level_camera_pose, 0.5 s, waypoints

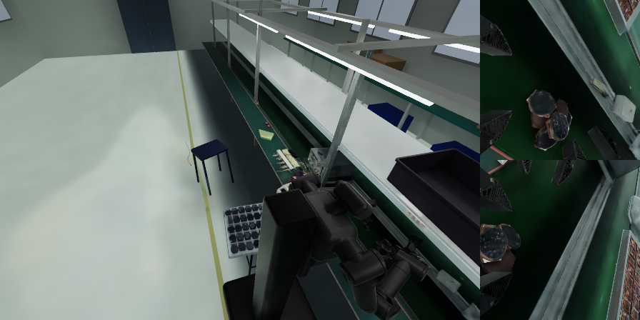R 925 1250 716, 27 63 73, 83 23 -50, 78. L 854 1262 865, 61 71 -36, -51 0 -86, 71. Camera 1350, 0 63 78, 100 0 0
R731812429527563573583523450078 L714815466561571464449500414071

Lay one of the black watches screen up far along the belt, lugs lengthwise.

R730823433515575564584525452078 L714815466561571464449500414070
